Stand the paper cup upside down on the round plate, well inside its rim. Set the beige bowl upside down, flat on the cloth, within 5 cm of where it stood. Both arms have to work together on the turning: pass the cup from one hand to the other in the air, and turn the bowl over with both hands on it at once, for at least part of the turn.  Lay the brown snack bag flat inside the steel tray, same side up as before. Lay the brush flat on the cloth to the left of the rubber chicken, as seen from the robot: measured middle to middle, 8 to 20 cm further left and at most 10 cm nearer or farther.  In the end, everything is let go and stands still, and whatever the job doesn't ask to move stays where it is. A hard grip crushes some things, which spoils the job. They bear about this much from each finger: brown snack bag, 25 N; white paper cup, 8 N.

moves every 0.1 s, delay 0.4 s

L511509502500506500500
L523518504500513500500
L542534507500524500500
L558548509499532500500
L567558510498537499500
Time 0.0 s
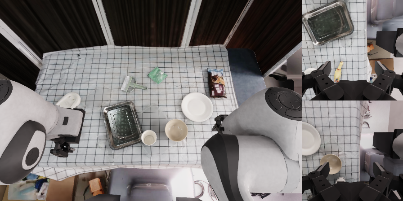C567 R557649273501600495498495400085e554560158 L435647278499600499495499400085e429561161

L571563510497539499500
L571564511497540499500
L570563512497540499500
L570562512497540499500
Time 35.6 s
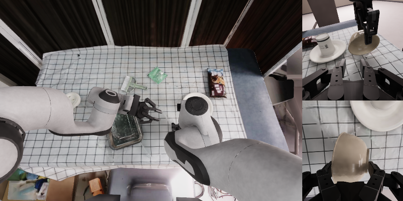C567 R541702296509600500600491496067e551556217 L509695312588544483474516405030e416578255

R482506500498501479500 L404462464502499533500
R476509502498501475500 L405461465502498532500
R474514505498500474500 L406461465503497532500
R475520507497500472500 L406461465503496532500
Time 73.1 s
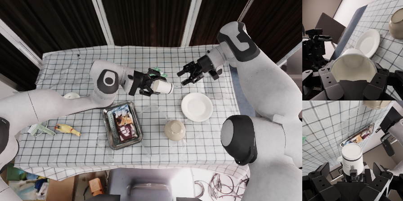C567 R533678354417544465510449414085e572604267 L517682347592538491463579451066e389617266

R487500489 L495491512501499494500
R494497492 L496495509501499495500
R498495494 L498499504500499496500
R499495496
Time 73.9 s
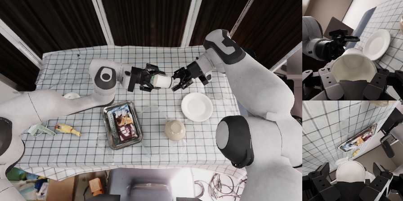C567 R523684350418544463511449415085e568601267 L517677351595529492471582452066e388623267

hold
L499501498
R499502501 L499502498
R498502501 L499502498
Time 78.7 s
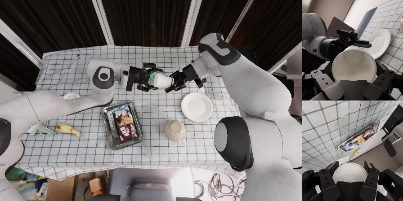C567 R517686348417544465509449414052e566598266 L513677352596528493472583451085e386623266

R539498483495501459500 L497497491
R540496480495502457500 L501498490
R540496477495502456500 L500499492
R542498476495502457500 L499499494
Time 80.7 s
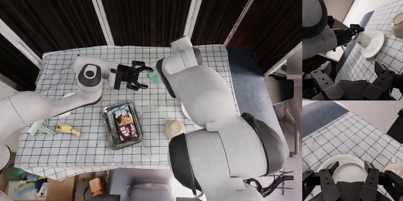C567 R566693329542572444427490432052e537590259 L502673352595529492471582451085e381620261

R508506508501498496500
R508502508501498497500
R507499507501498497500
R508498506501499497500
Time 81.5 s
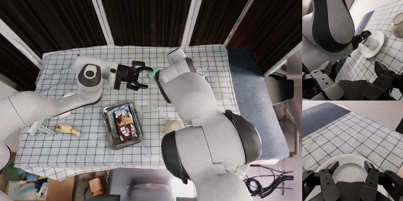C567 R570706328550564442426497433052e533599264 L502673352595529492471582451085e381620261

R507498504
R505498503
R502499502
R500499501
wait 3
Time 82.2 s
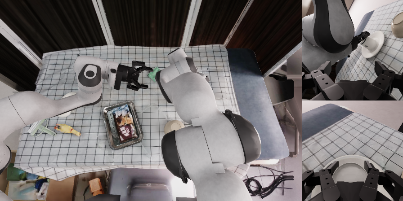C567 R572706329552564443427499432052e533600264 L502673352595529492471582451085e381620261

hold
hold
hold
hold
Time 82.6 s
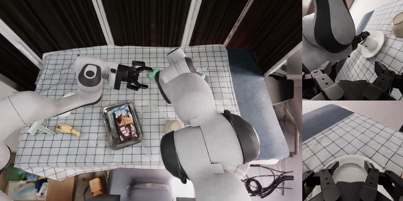C567 R572706329553563444427499431052e533600264 L502673352595529492471582451085e381620261

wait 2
R499500499500500501533
R499499499500501501533
R500499499500501501532
R500499499500501501519
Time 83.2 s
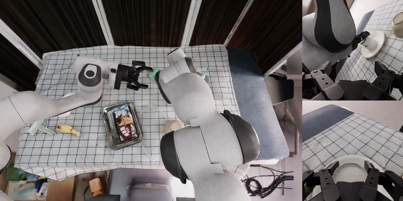C567 R572706329553563444427500431052e533600264 L502673352595529492471582451085e381620261

R495491503500501501506
R491482508
R483461515
R477443521
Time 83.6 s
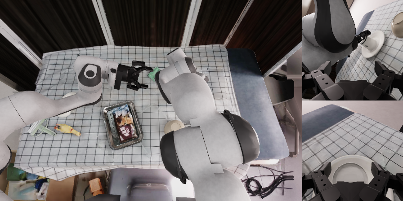C567 R572706329553563444427500431082e533600264 L502673352595529492471582451085e381620261

R475437521
R477437519
R484456511
R492474504
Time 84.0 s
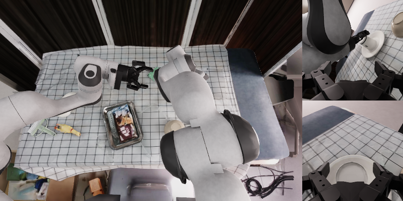C567 R571701332553563444427501432085e533600264 L502673352595529492471582451085e381620261

R497489499
R499495496
R500496495
R500496495
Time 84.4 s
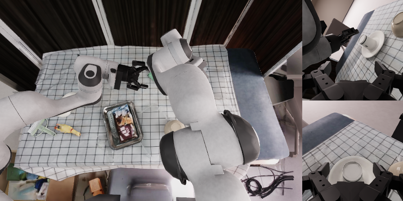C567 R565686338553564444427501432085e533600264 L502673352595529492471582451085e381620261

R500497496
R500497498
R499498499
R499498499
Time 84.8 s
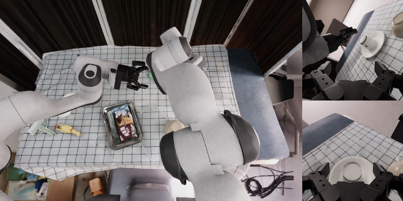C567 R564684338553564444427501432085e533600264 L502673352595529492471582451085e381620261

R499498500
R499498500
R499498500
hold
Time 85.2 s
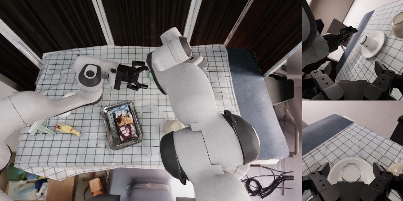C567 R564684337553563443427499432085e533599264 L502673352595529492471582451085e381620261

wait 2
R499501499
R499502499
R499502499
R499502499
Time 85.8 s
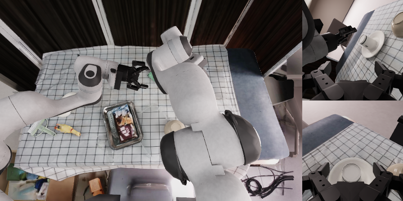C567 R565683338552564443427499432085e533599264 L502673352595529492471582451085e381620261

R499502499
R499502499
hold
hold
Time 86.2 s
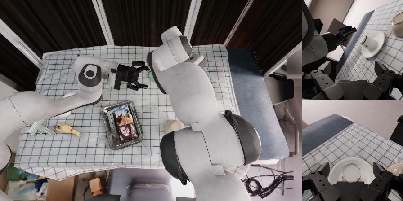C567 R565683338552564443427499432085e533599264 L502673352595529492471582451085e381620261

hold
hold
hold
hold
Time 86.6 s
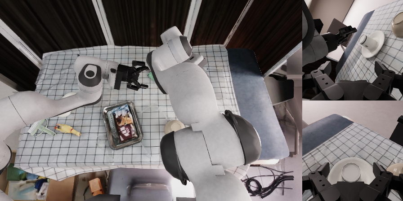C567 R564683338552564443427499432085e533599264 L502673352595529492471582451085e381620261

hold
hold
hold
hold
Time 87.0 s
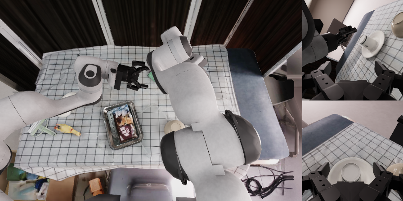C567 R564683337552564443427499432085e533599264 L502673352595529492471582451085e381620261

done
